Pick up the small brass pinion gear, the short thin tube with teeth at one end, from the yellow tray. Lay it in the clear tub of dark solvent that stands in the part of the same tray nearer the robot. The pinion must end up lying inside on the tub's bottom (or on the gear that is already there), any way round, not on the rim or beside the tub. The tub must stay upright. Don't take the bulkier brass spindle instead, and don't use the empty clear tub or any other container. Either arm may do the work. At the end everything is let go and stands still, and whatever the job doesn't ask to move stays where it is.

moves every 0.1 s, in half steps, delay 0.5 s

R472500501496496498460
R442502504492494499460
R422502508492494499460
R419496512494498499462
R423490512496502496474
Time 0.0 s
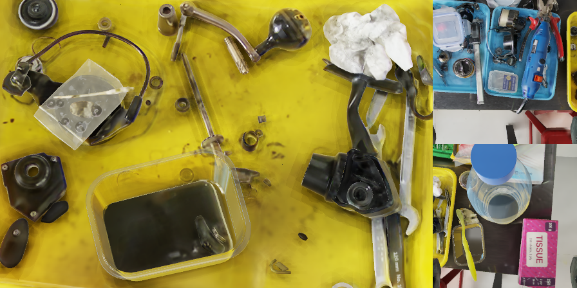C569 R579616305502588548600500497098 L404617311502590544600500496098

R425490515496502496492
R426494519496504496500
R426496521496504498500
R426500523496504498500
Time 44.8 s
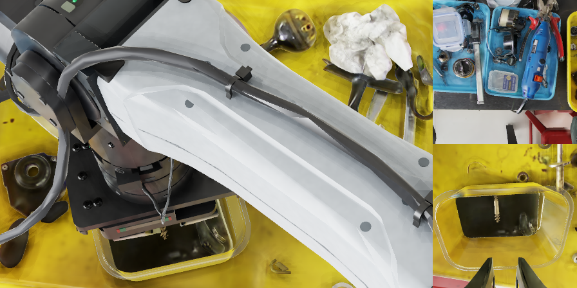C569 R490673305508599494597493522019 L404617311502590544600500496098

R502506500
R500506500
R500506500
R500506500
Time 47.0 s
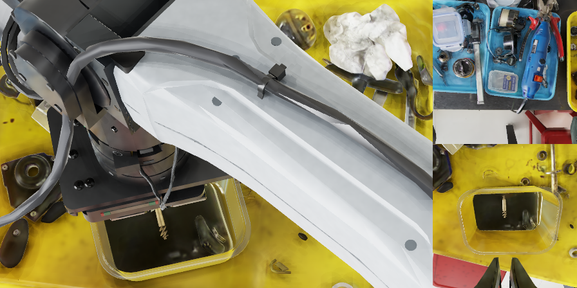C569 R488665308503600498598497521002 L404617311502590544600500496098

R514560539500510498500
R514546525498508498500
R515548509496508496500
R512550501498508496500
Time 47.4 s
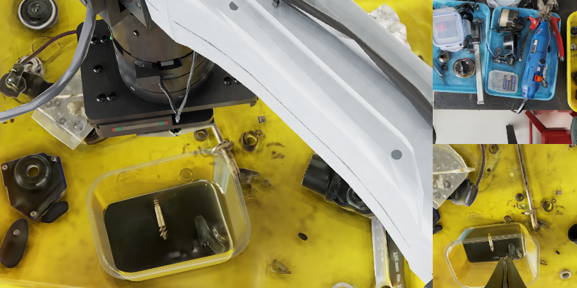C569 R492669321503600497599497512001 L404617311502590544600500496098

R516552496495510494500
R518546494495510494500
R516538496496510496500
R516534494496510496500
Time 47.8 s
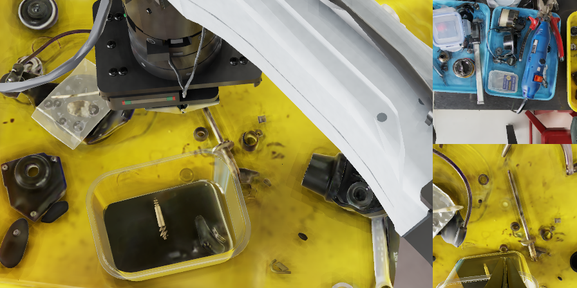C569 R493675327502600499600499509001 L404617311502590544600500496098

R516530496496510496500
R516530496496510496500
R516532496498508496500
R516532494496508496500
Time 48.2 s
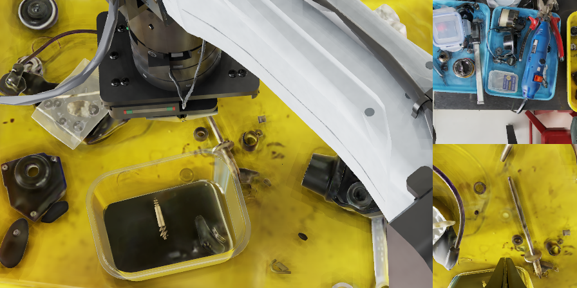C569 R493681327502600499600498507001 L404617311502590544600500496098

R516524494495508494500
R514518497498506496500
R514516497498506496500
R514516497498506496500
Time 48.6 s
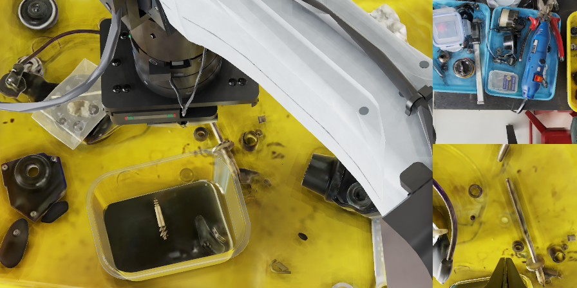C569 R493683327502600499600498505001 L404617311502590544600500496098

R514516497496506496500
R514516497496506496500
R514514497498504496500
R510512497
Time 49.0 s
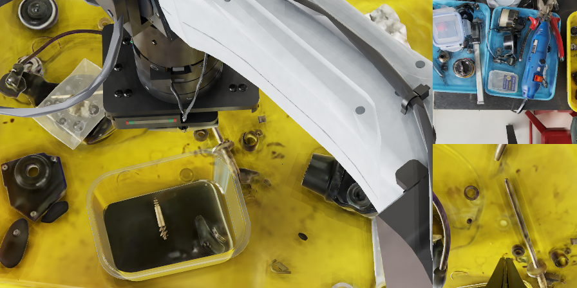C569 R493685326502600499600498505001 L404617311502590544600500496098

R506506499
hold
hold
R504506502
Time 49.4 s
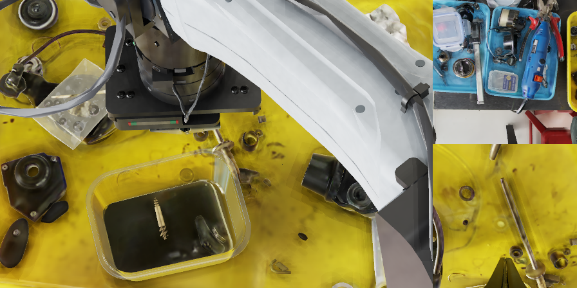C569 R494686326503600497600497503001 L404617311502590544600500496098

R506514501
R508516499
R506512499
R504506500
R504506500
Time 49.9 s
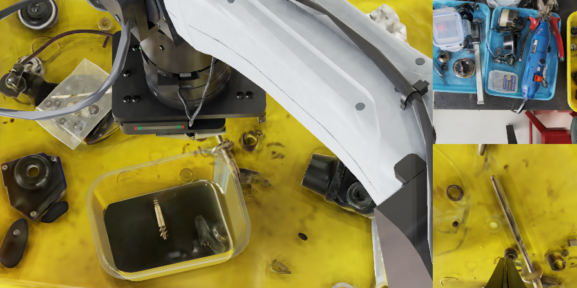C569 R495687326503600497600497502001 L404617311502590544600500496098

R499506508
R494506517
R494506519
R492506521
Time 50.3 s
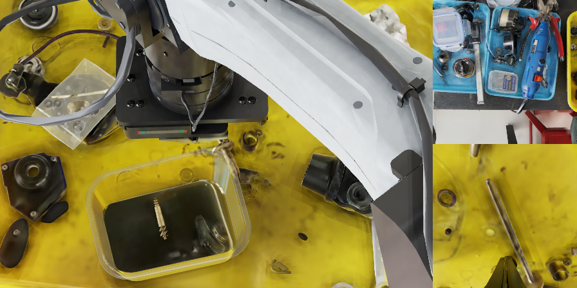C569 R495689326503600497600497502001 L404617311502590544600500496098

R492506519
R490506521
R490506521
R494506517
R494506517
R494506517
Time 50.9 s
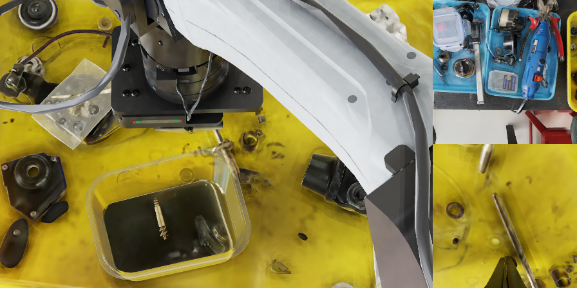C569 R494689328503600497600497502001 L404617311502590544600500496098

R493506515
R495506511
R497506506
R499508506
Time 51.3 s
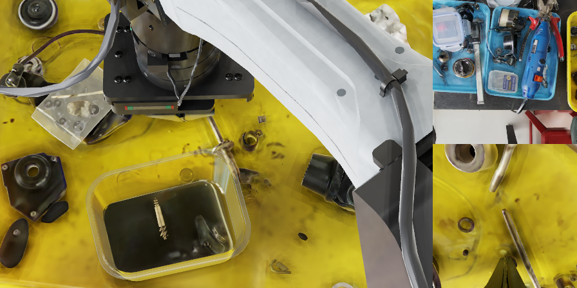C569 R493689331503600497600497501001 L404617311502590544600500496098

R500508504
R500506504
R502506502
R500506502
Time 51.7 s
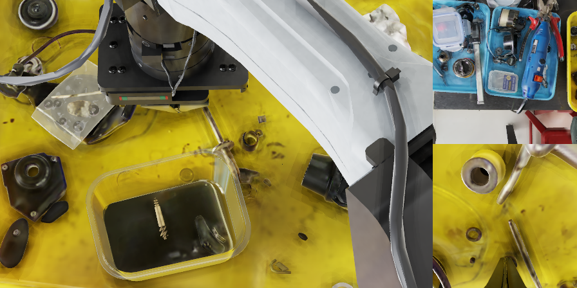C569 R492689332503600498600497501001 L404617311502590544600500496098

R502506502
R502506500
R502506500
R502506500
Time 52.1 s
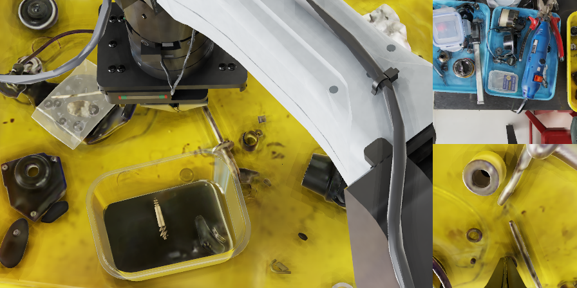C569 R492689332503600497600497501001 L404617311502590544600500496098

R502506500
R502478500
R502450500
R504418504
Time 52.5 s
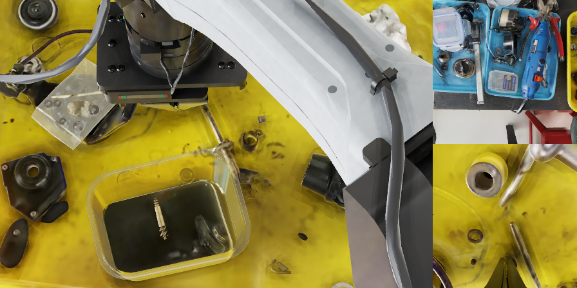C569 R492689332503600498600497502001 L404617311502590544600500496098

R501388510507502505500
R504380502511502509500
R505392491511500511500
R510412475507500507529
R509406469509500509529
